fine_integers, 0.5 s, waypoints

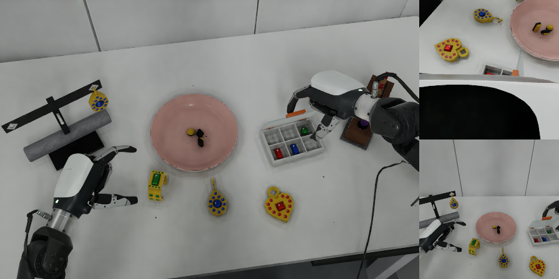R 500 -211 121, -29 64 -71, 91 42 1, 66, tips -63 109 176, -56 198 166, -41 122 106, -58 127 97, -85 124 93. L 439 161 105, 13 -84 -52, 91 -11 41, 88, tips -4 97 189, -5 208 179, 5 124 115, 23 129 113, 45 130 116. Camera -3 63 1093, 45 -7 -89, -14 -99 0
49973,-21061,12100,-13101,-20549,-5410,6601,-6295,10921,17579,-5614,19759,16585,-4058,12162,10555,-5843,12703,9710,-8528,12414,9277,43861,16135,10473,17721,12457,-5423,8837,-353,9668,18922,-535,20757,17925,466,12355,11461,2349,12927,11252,4464,13008,11634

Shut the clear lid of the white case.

44669,-22015,8681,-13232,-20365,-5412,7230,-6289,10961,17578,-5611,19716,16592,-4058,12162,10555,-5843,12703,9710,-8523,12413,9268,43761,12808,6149,20284,12425,-4132,8927,-356,9737,18925,-535,20587,17968,466,12355,11461,2349,12927,11251,4464,13008,11634
